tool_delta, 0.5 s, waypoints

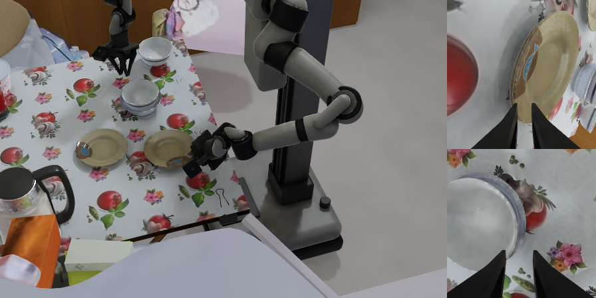R -315 1409 1617, 5 94 -33, -84 22 50, 25. L -90 1465 1315, -59 69 42, -55 -73 41, 13. Base. Camera 1511, 0 74 67, 100 0 0

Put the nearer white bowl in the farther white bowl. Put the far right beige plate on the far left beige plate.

R455523475498501502502 L515518504496497499507 B500500501
